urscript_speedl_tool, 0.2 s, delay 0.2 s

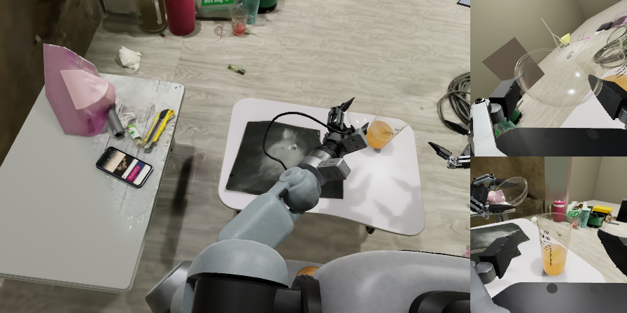R 581 745 483, -74 6 68, 68 0 74, 92. L 371 728 528, 62 1 78, 62 61 -50, 80. Camera 923, 5 88 47, 100 -5 0

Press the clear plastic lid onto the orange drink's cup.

speedl(in_tool([0.000, 0.000, 0.000, 0.00, 0.00, 0.00]), a=5) # right
rq_move(0) # right
speedl(in_tool([-0.007, 0.003, -0.004, 0.00, -0.03, 1.65]), a=5) # left
rq_move(42) # left
